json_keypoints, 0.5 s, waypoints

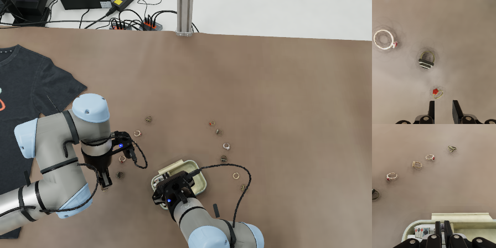R 373 16 51, 62 35 -71, 49 -87 0, 8. L 351 211 46, -38 9 -92, -81 -51 29, 25. Camera 211 -28 844, 40 -1 -92, 3 -100 3
{"right": {"points": [299.0, -25.8, 136.1, 366.2, 28.2, 51.5, 379.8, 3.9, 51.4]}, "left": {"points": [396.6, 200.3, 156.9, 332.6, 199.6, 52.9, 369.5, 222.6, 40.0]}}

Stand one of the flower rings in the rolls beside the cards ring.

{"right": {"points": [298.1, -24.7, 132.9, 366.7, 27.0, 48.4, 377.6, 7.5, 48.3]}, "left": {"points": [396.6, 200.4, 157.0, 332.8, 199.8, 52.9, 369.3, 222.6, 40.1]}}
